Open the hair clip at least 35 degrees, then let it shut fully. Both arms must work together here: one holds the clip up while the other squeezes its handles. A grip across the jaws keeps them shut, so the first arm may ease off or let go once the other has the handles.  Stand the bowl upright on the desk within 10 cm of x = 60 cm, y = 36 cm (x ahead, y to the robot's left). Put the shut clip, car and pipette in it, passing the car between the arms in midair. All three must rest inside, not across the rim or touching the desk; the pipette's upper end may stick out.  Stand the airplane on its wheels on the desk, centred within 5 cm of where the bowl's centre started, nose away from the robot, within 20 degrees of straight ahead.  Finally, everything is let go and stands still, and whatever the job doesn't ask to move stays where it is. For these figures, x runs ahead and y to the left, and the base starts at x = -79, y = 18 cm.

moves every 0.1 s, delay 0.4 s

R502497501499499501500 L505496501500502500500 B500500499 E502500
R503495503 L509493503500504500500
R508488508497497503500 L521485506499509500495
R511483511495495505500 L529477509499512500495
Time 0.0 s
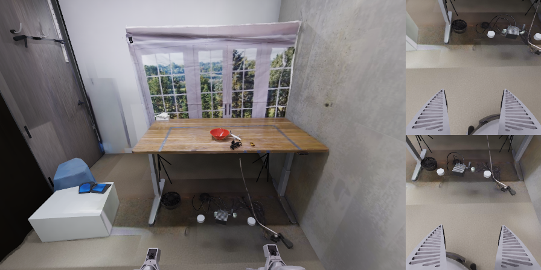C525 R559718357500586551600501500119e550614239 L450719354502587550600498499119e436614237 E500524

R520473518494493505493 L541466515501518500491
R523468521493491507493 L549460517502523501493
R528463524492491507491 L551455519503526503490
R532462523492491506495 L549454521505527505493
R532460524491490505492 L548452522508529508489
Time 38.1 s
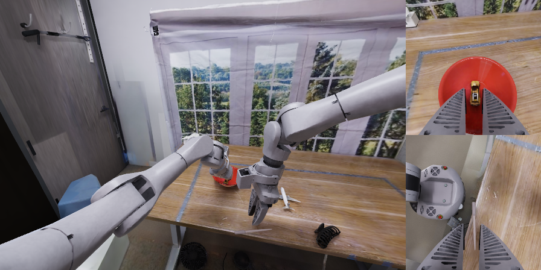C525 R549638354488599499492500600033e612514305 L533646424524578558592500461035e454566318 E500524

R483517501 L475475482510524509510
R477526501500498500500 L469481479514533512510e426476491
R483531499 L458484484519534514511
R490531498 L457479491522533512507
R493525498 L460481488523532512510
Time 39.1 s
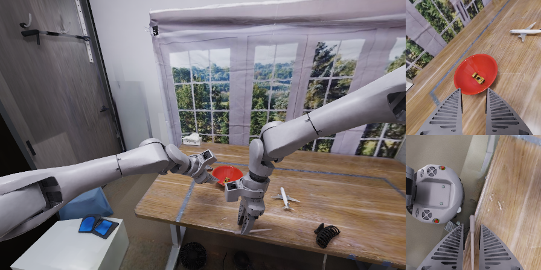C525 R540653354488599499491500600033e605523312 L516631409549565559537546419054e412553308 E500524

R501500502 L493499496502503501500
R501500502 L498500498
R502500502
hold
hold
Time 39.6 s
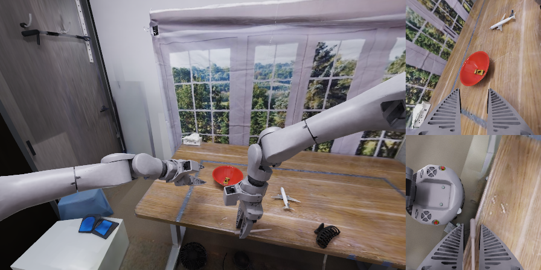C525 R539656354487599499491500600033e605527313 L504626404558557559511566426059e398547297 E500524

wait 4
R499501500500499500490
R499501500500499500490
R498502499500500500472
R499502499500500500477
R499501499500500500491
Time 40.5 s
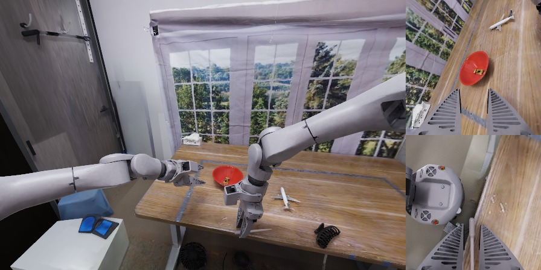C525 R539656354487599499490500600030e605527313 L504626404558557559511566426059e398547296 E500524

R500501499500500500491
R500495499500500500491
R499489499
R500474500501496500491
R500461502503493500491
R499451518508484499491
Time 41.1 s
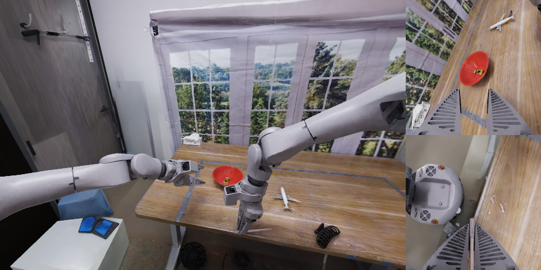C525 R539656354487599499490500599009e605526312 L504626404558557559511566426059e398547296 E500524

R499446531512476498491
R497459547514469496491e498483496
R496474558514466495491e493497504
R495490561513465493491
R496499560514463490491
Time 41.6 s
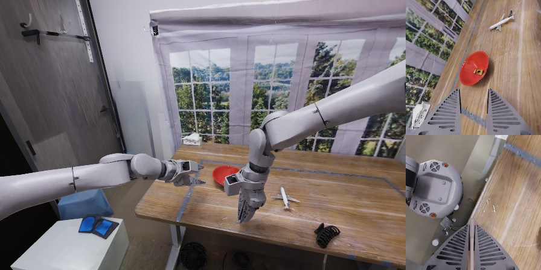C525 R539641358489599504474494596009e606518310 L504626404558557559511566426059e398547296 E500524

R496503559513463488491
R495503559512464488491e476519517
R496507558511466487491e472526518
R494512557510469487491
R494525546507475488491
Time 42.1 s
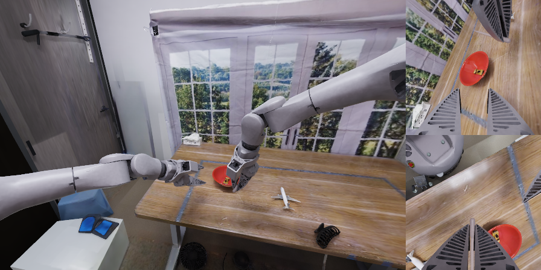C525 R539631389494597525421480558009e600515312 L504626404558557559511566426059e398547296 E500524

R494535536505480489491
R496540518503487493491
R496538505501493496491
R498527501500497498491
R498517501
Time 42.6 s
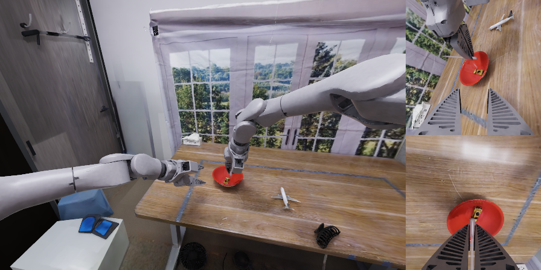C525 R539635420498591542400495507009e587526320 L504626404558557559511566426059e398547296 E500524

R499510500
R500507499
R500504500
R500502500
hold
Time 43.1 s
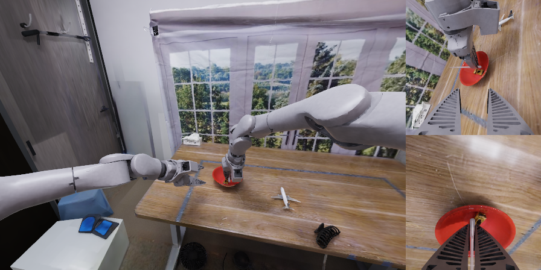C525 R538648423499590543400500497009e580536322 L504626404558557559511566426059e398547296 E500524

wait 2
R499500500500500500515
R499500500500500500515
R499499500500500500513
R500497500
R500492499
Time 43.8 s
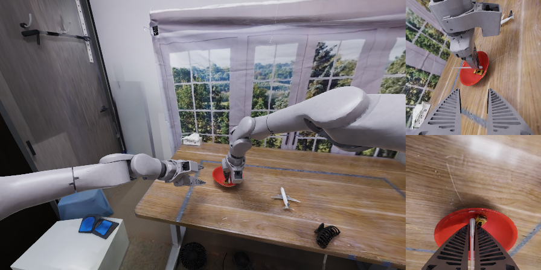C525 R538649423499590543400500497010e580537322 L504626404558557559511566426059e398547296 E500524

R500486498
R504473494499502501500 L505500497501503502500
R506462491498504502500 L510499493503507504500
R522462479496509504500 L522496486506515508507
R537469468494512505500 L532494480509522511507
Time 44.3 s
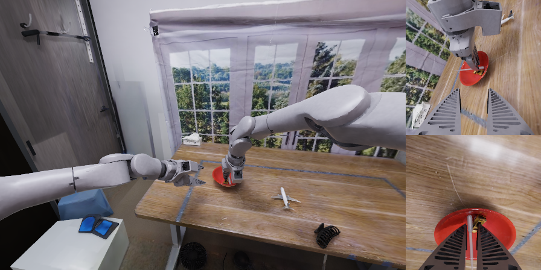C525 R538649423499590543400500497022e580537322 L504626404558557559511566426059e398547296 E500524

R548479465493516505500 L543490473513530513509
R552488464492518505500 L551489468516535513507
R553494464491519505505e542497478 L555488466519537511509
R553495464490521505505e539502477 L555489465520538509507
R551496462490522505505 L549490468519534506508e524502520
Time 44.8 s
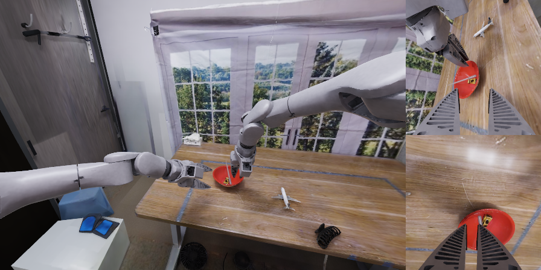C525 R549635411500594535401496511022e593524318 L514626396564559549483573434066e400546299 E500524

R552496462490523504500 L544490473518530503505e524503518
R552496463490523502500 L535495476513523501505
R551496464490523501500 L529497480511519500500
R550496463491522501500 L519496489508512500500
R551496463491521500500 L512498492505507500500
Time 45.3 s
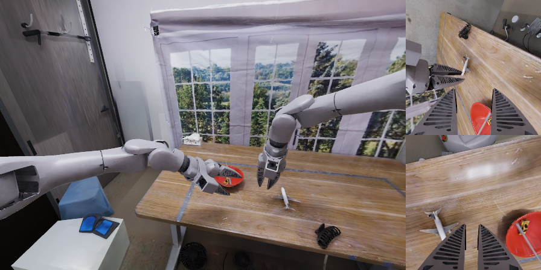C525 R575634390502598518411494546026e611521307 L538621380577559525443581485078e410544308 E500524

R550499463492519499506 L506498497502503500500
R550502464493518499506 L502499499
R540510469495515499500
R532516475496512499500
R519522484497507500500
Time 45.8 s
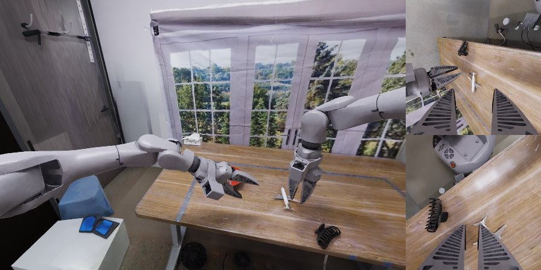C525 R601634370505600498435505576028e622521297 L549619372581557514442581511082e416544313 E500524

R510525491498505500500
R503522495e497502505
R501517497e496500505
R499508501
R499505499
